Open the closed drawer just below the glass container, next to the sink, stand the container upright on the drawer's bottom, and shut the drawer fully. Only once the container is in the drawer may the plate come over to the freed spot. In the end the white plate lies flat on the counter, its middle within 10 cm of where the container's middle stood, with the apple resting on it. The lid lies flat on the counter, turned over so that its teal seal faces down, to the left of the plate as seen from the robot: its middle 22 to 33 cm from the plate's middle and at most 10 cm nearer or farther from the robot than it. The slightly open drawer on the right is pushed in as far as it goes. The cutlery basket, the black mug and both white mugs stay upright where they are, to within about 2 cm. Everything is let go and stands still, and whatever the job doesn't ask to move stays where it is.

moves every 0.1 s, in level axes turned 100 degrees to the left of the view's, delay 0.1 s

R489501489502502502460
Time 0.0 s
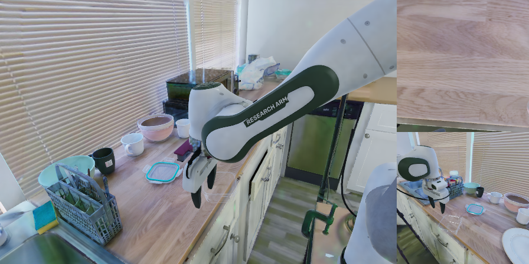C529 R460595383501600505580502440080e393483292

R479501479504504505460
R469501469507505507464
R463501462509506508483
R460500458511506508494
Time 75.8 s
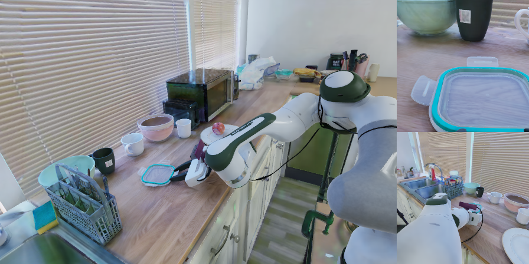C529 R517615404533548581593500462050e471537270

R502502497499500501495
R501502497499500501495
R501502497499500501495
R501502497499500501505
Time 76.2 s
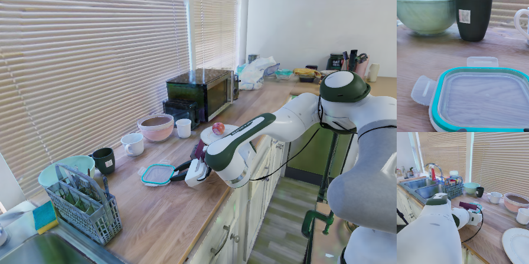C529 R518615404533548581593500462050e471537270

R501502497
R501502497
R501502497
R501502497
R500502497
R499502498
R499502498
R499502498
R499502498
R498483498500494501500
R497464498501488501500
R492451497502481501500
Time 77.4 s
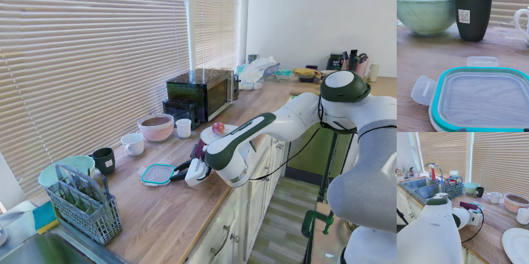C529 R518614405529549582594501466050e469535267

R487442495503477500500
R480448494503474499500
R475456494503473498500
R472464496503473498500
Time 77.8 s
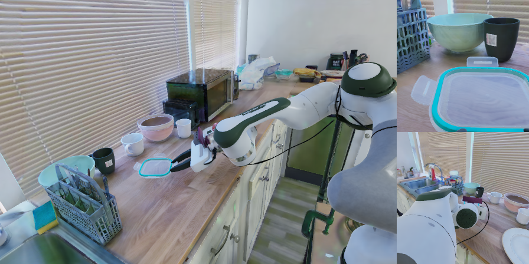C529 R513599403504546589600506492045e463531257

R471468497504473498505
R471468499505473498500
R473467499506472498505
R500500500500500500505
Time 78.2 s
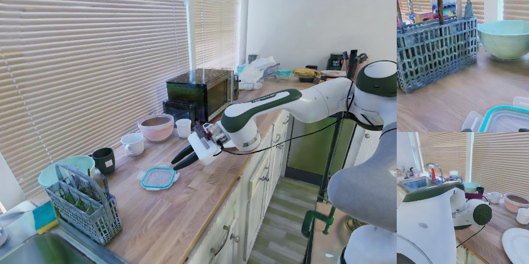C529 R504594402482545587598507516040e460530253

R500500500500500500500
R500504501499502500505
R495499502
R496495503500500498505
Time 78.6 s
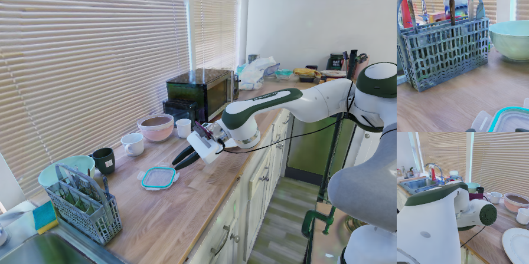C529 R505595402481545587598509517033e460531252

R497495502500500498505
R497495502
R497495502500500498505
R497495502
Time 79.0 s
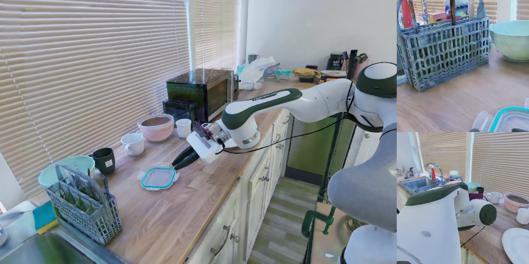C529 R505595402481545587598509517027e460531252

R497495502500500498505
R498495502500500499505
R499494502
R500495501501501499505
